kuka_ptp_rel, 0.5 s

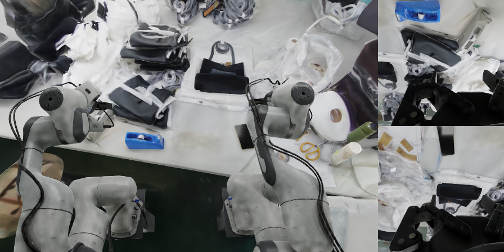R joints -5 -62 -6 -160 -2 126 -9, 351 -358 406, 47 0 -88, 0 100 0, 87. L joints 2 -64 8 -160 4 126 6, 347 360 409, 48 1 -88, 3 100 2, 88. Camera -186 -25 1231, 47 -1 -88, -2 -100 0

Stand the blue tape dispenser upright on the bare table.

L: PTP_REL {A1 3.94, A2 4.96, A3 -11.59, A4 -3.60, A5 -4.86, A6 2.85, A7 -23.83}
